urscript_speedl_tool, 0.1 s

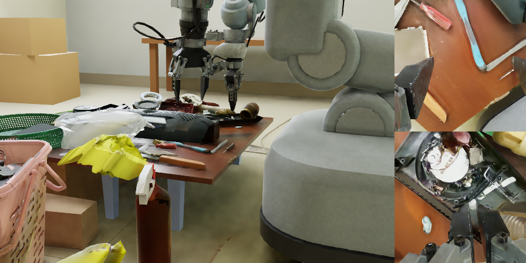R 114 266 1378, 0 100 1, 35 0 93, 7. L -18 183 1077, -5 99 10, 88 0 48, 67. Camera 318, 0 24 97, 100 0 0

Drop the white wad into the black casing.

speedl(in_tool([-0.007, 0.021, 0.019, -0.02, -0.04, 0.06]), a=5) # right
rq_move(189) # right
speedl(in_tool([-0.011, 0.079, 0.044, -0.09, -0.12, 0.66]), a=5) # left
rq_move(113) # left
